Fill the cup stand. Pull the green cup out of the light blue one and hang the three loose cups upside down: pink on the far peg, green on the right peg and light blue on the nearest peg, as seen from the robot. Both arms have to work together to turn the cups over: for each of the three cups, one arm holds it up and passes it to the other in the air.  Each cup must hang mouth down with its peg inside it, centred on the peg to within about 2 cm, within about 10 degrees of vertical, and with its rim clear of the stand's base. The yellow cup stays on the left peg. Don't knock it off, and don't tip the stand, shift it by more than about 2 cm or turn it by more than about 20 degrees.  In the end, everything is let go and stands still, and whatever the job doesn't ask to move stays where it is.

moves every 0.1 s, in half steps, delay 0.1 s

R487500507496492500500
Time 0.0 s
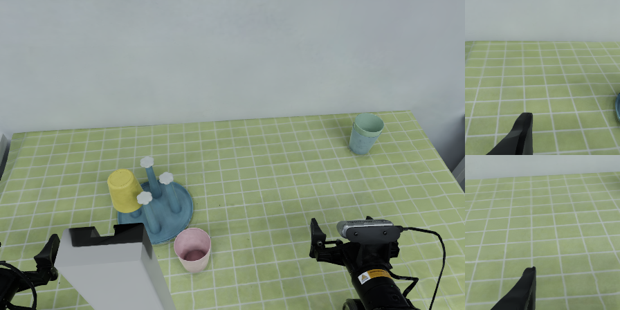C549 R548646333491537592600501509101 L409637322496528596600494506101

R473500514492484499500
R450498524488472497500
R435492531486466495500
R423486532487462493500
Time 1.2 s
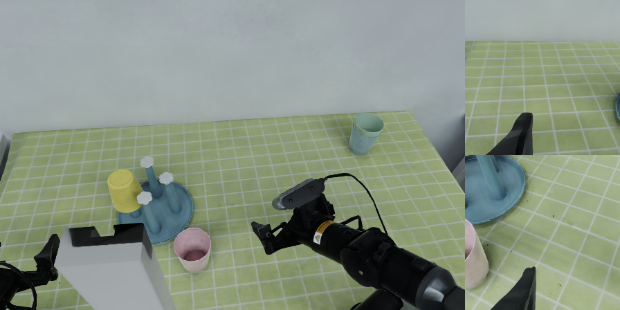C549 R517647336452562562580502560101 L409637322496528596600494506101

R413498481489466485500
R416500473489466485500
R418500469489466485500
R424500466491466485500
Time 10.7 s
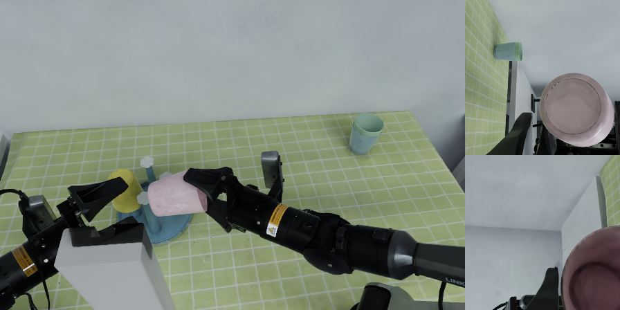C549 R482611330413512548517598506075 L458610325573508568506400505101

R506472502490504523490 L518482495497506492500
R506468502490504525490 L520480496497506490500
R506472502492502521490 L516482495497506492500
R504478502495502514490 L512484499500504494500
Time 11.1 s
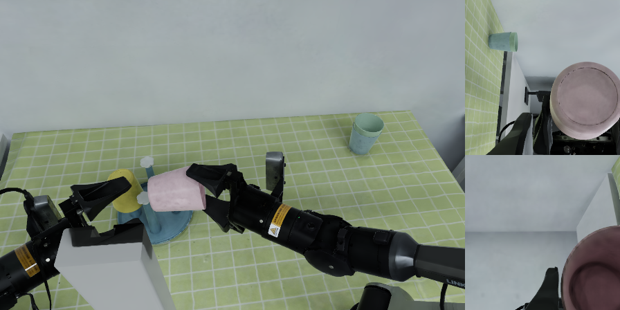C549 R483608331413506549508600501075 L460609324575507566502400508101

R504482502499502510490 L508486501
R502486500 L506488500
R502486500 L504488502
R502486500 L504490502
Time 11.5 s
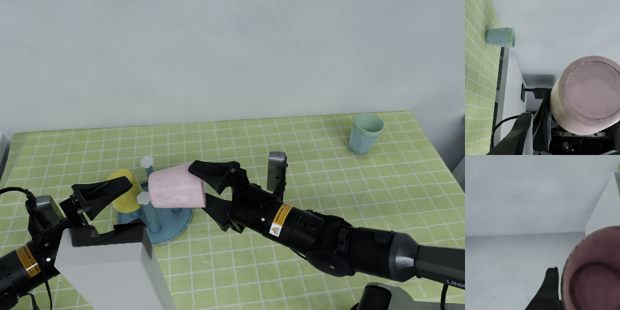C549 R483607331413504550504600499075 L461609324576506565500400509101

R500490500 L504490502
R500492500 L502492502
R500494500 L500496502
hold
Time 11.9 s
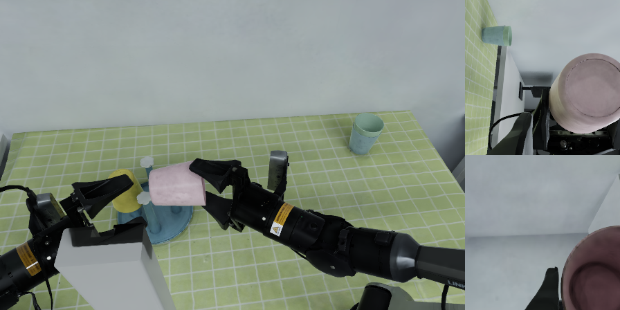C549 R483606331413502550503600500075 L462607324576505564500400508101

hold
hold
hold
L513504513498498500482
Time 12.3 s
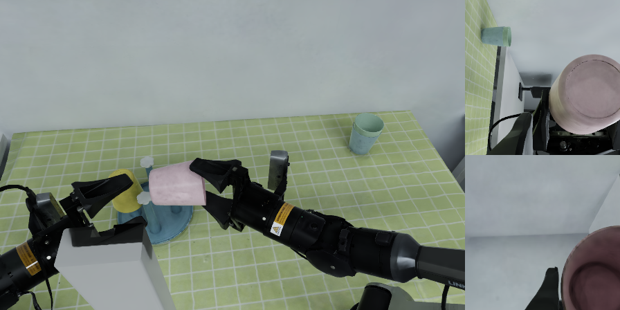C549 R483606331414502550503600500075 L461607324576505565499400508101

L522506526498498500482
L526504530498498498490
L522502526
L518500522
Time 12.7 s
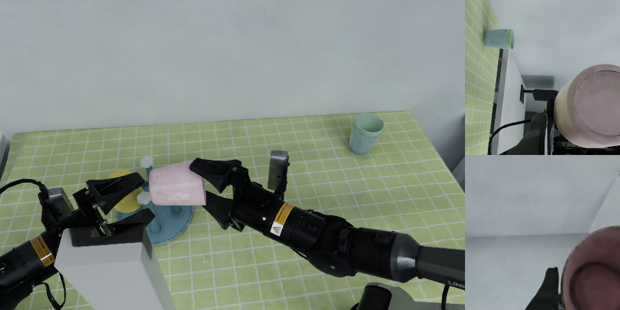C549 R483606331414502550503600500075 L465609328576506565500400510084

L515500517500498498500
L513500513
L511500513
L513500511
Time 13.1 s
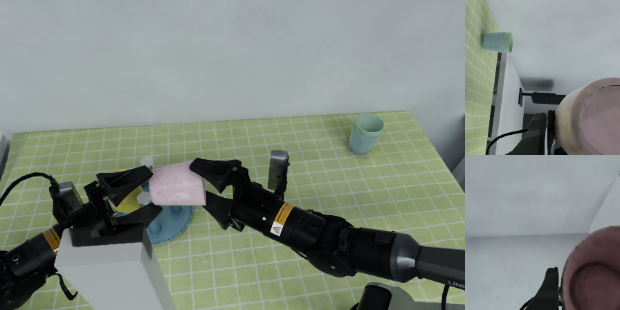C549 R483606331414502550503600500075 L467609331575506566499400510084

L513500511
L509500507
L504498502
hold
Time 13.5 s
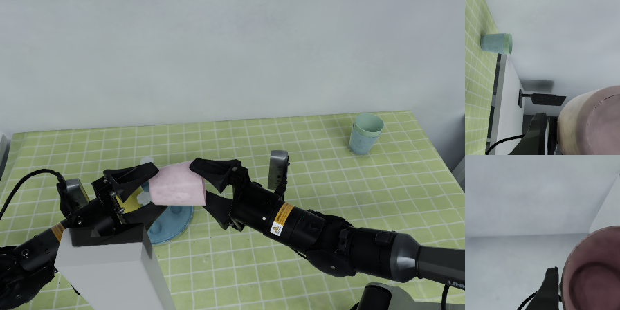C549 R483606331414502550503600500075 L469609333575505566499400510084

hold
hold
L502498498500500500462
L502498500500500500462
L500500500500500500475
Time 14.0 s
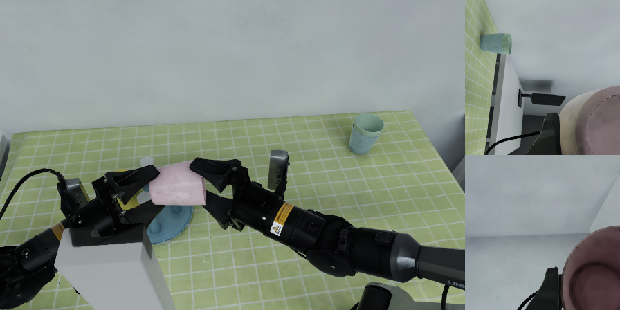C549 R483606331414502550502600500075 L469609333575505566498400509064

L500502500498500500488
L500502500498500500488
L500502500498500500488
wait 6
R500500500498500500526
R500500500498500500526
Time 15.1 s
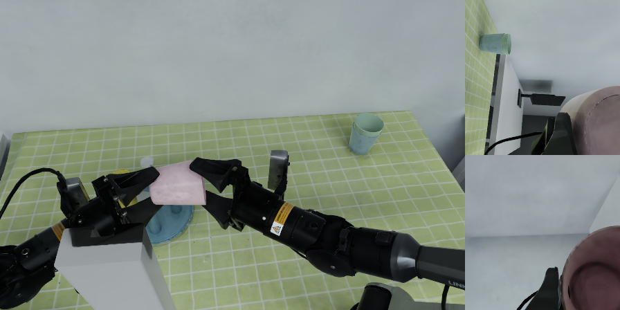C549 R483606331414502550502600500078 L469609333575505566499400510058

R500502500500500498518
R500504500
R500506500
R500506500
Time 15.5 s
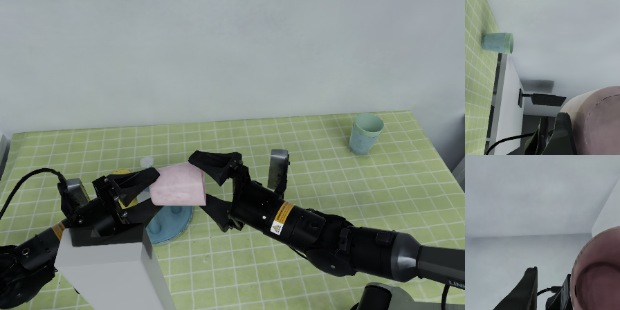C549 R483605331414501550502600500099 L469609333575506566498401511058

R500504500
R516504497502502494500
R532502497505504490500
R555504492507508483500
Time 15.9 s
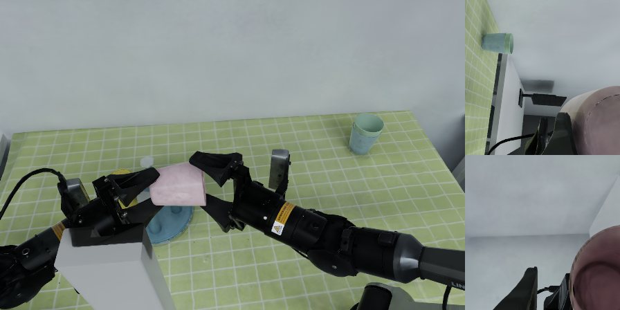C549 R484605331414502551503600501099 L469609333575506566499401511058

R573512492510510475500
R578526506513516465500 L496500504503498508490
R574536524515520459500 L493504509507496517490
R567544540514524455500 L489508517510494529490
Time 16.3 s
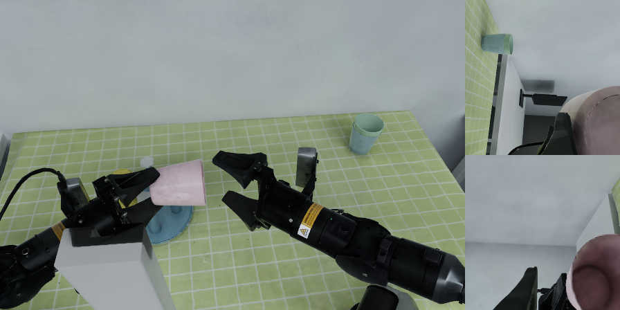C549 R495604330418508556514599507099 L469609333575507566501400509058

R562542549514524455500 L484510523511492537490
R558538555514524453500 L478512526511492541490
R557532559514522453500 L476510526511492543490
R555534563512522453500 L474510524510494545490
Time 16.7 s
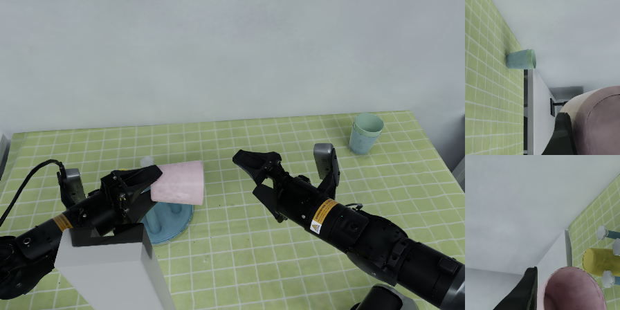C549 R504610338430521568537592510099 L467611337570517569521402503058

R557538567508522452500 L474506522512498547490
R557542569504520452500 L474506522510498545490
R557540569502518452500 L474506524510500547490
R559540569500516454500 L474506524510502547490
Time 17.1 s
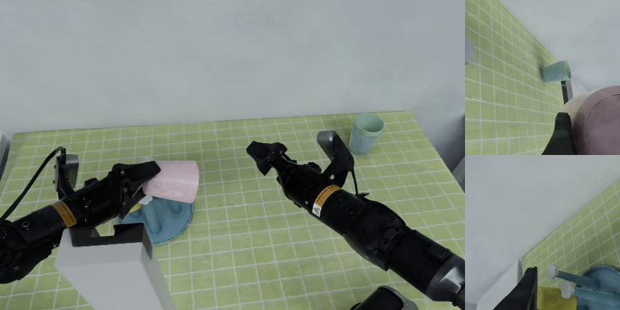C549 R512615348446532578560580508099 L464613341564529571544410497058

R559538567495514457500 L474510524508502549490
R559538567493514461500 L474516526506504549490
R561538565491512463500 L474518526504504550490
R561538565491512465500 L474516526502508550490
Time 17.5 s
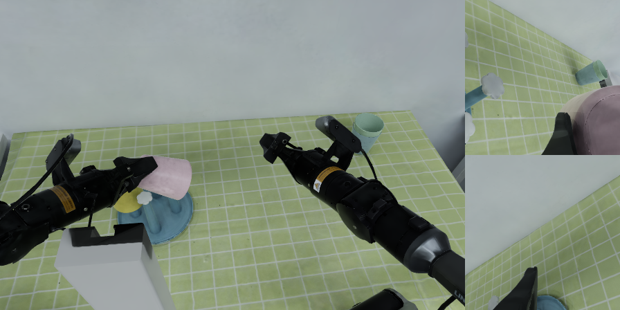C549 R521621359463544582578563502099 L461613344556540573566426490058

R563536563491510467500 L474516524500508548490
R563536563488510471500 L476516522498510546490
R563536561486510471500 L476516522498510546490
R565532559486510473500 L474516524498512546490
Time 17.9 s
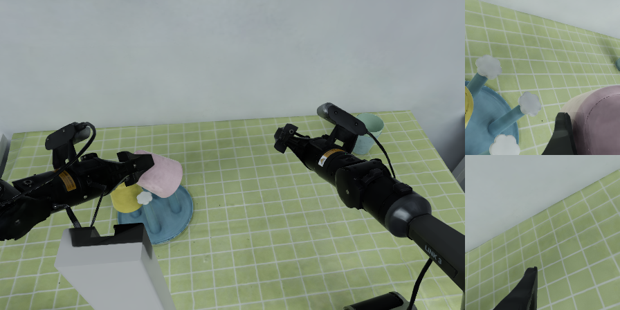C549 R531627370477554581588548493099 L458615349547553571583446485058

R567532560486508473500 L472516524496514546490
R570534558486506473500 L472516522494516546490
R570534556486506475500 L472516520494518546490
R570532554486506479500 L472514520492518544490
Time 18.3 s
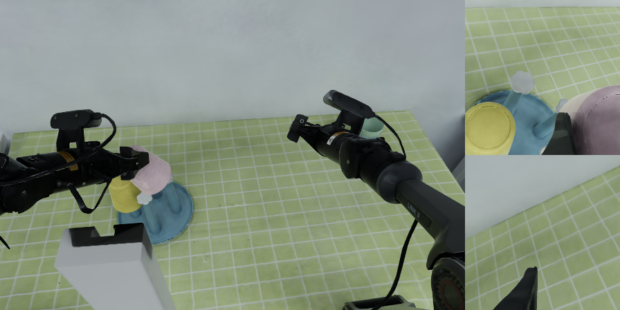C549 R541632380489561578593533487099 L454617353538564567592469477058

R570532554485508481500 L470514520490518543490
R572530552484506481500 L470514518491520541490
R574530552483506483500 L470514518489520539490
R576530548484504481500 L475514514489518531490
